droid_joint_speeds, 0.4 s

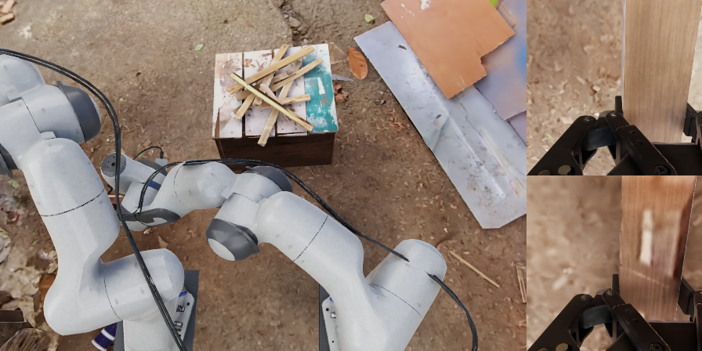R joints 56 82 12 -59 -18 141 -23, 319 392 38, 0 3 -100, -100 -5 0, 56. L joints 21 51 21 -90 -23 136 102, 529 702 222, -2 1 -100, 78 63 -1, 53. Camera -37 -22 1402, 32 2 -95, 4 -100 -1

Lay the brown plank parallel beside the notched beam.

[0.00, 0.01, 0.00, 0.01, 0.00, 0.00, 0.00, 0.00, 0.00, 0.00, 0.00, 0.00, 0.00, 0.00, 0.00, 0.85]
